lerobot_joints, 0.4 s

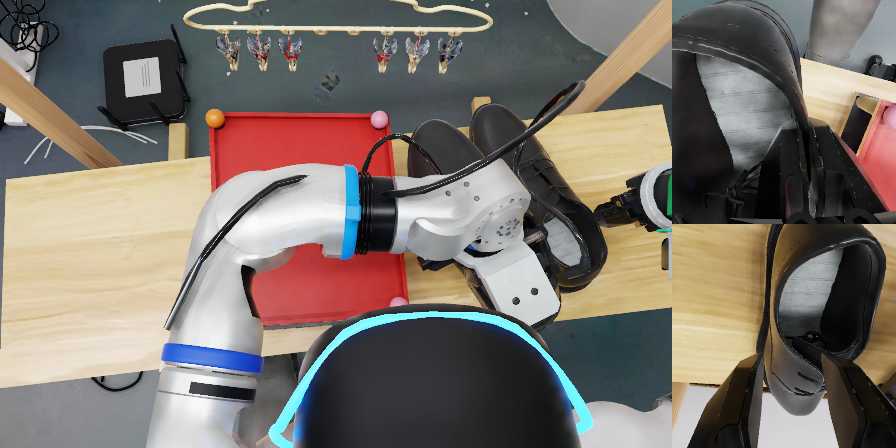R joints -71 -84 78 13 -103 -55 -28, 248 -290 132, 6 18 -98, -36 92 14, 33. L joints -103 11 -81 6 -19 24 -73, 168 -113 187, -27 -19 -94, -42 91 -6, 4. Camera 96 43 794, 22 -1 -98, -3 -100 0
{"right_j1.pos": -70.9, "right_j2.pos": -83.9, "right_j3.pos": 78.1, "right_j4.pos": 12.6, "right_j5.pos": -102.5, "right_j6.pos": -54.5, "right_j7.pos": -28.4, "right_grip.pos": 42, "left_j1.pos": -102.7, "left_j2.pos": 10.7, "left_j3.pos": -81.0, "left_j4.pos": 6.1, "left_j5.pos": -18.7, "left_j6.pos": 24.4, "left_j7.pos": -72.6, "left_grip.pos": 5}

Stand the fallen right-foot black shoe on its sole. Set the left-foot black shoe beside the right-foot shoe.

{"right_j1.pos": -70.9, "right_j2.pos": -83.9, "right_j3.pos": 78.1, "right_j4.pos": 12.6, "right_j5.pos": -102.5, "right_j6.pos": -54.5, "right_j7.pos": -28.4, "right_grip.pos": 43, "left_j1.pos": -100.4, "left_j2.pos": -4.6, "left_j3.pos": -90.4, "left_j4.pos": 22.4, "left_j5.pos": -13.3, "left_j6.pos": 27.1, "left_j7.pos": -70.4, "left_grip.pos": 0}
